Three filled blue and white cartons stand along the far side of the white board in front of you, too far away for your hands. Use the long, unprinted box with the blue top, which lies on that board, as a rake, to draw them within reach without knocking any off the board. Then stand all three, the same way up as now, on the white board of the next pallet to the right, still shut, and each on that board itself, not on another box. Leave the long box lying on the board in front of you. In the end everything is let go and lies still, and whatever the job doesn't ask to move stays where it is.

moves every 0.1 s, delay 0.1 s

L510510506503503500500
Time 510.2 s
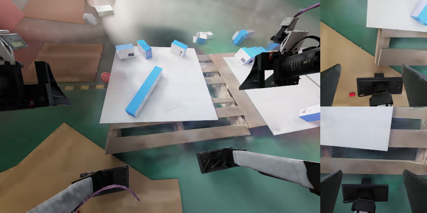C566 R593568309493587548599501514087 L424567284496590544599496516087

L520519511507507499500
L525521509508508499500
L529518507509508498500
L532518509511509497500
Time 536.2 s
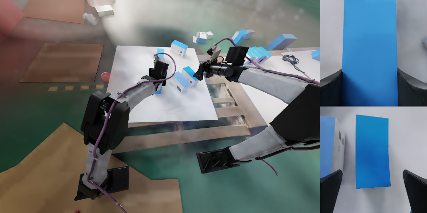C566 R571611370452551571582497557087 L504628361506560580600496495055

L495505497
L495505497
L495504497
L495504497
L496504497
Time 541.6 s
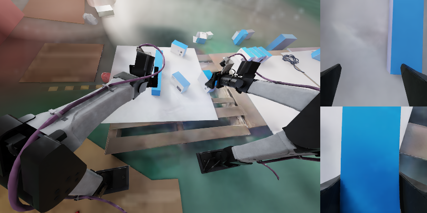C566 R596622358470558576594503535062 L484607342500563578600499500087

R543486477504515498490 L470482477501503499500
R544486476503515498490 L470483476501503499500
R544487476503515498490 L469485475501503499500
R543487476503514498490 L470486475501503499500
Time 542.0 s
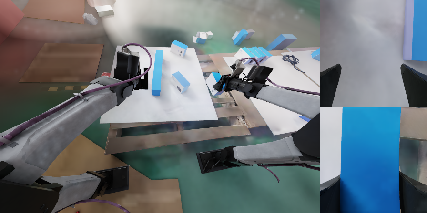C566 R609621352482558579598503520062 L473604335499563578600499502087

R543488475503514498490 L470486476501504499500
R543489475503514498490 L470486475501504499500
R541489475503514497490 L471488475501504499500
R541489475503514497490 L471488474500504500500
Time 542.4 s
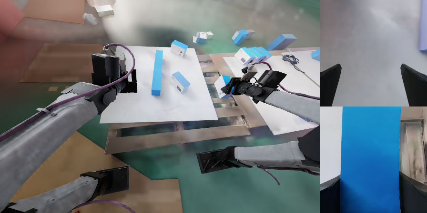C566 R625621345495558581600503504062 L459600327498562579600498504087

R542489475503514497490 L471490473500504500500
R541489475503514497490 L472490474500505500500
R541489474503515497490 L472490474500505500500
R541490474503514497490 L473491474500505499500
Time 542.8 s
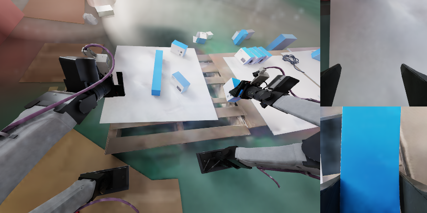C566 R636621340505558581600503491062 L448597320496562578600498506087

R540490474503514497490 L474492475500505499500
R540490474502514497490 L487494483500506499500
R540491474502514497490 L499496491500507500500
R539492474502514497490 L507500495500507499500
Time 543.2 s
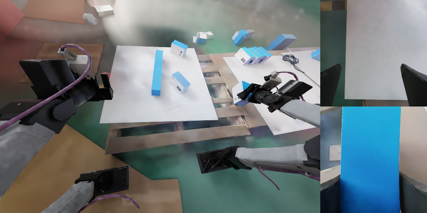C566 R649620333517558580597503477062 L438595314496562579600498507087

R541492475502515497490 L506500495500505499500
R542493475501515497490 L505500495500504499500
R542494476501514497490 L504499496500503500500
R544494477501515497490 L503498497
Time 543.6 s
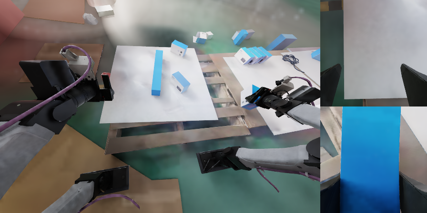C566 R663621325530558576592503461062 L439595314499562579600498503087

R547492479501515496490 L502499498
R547488481502515496490
R548487480502515496490
R548488479502515496490
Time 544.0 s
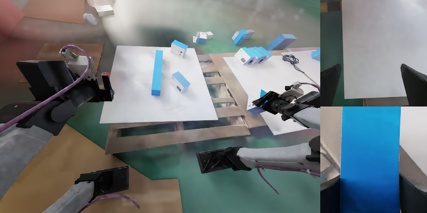C566 R674622319539558571587503450062 L440594313500562579600498502087

R547489479501515496490
R548489478501515496490
R548489477501515495490
R547489477501515496490
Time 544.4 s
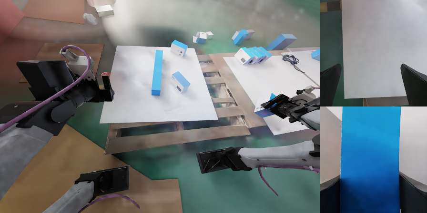C566 R687623313549558565579503438062 L440594313500562578600498502087

R547489476500516496490
R548488476500516496490
R546489475500516496490
R546493473500516496490
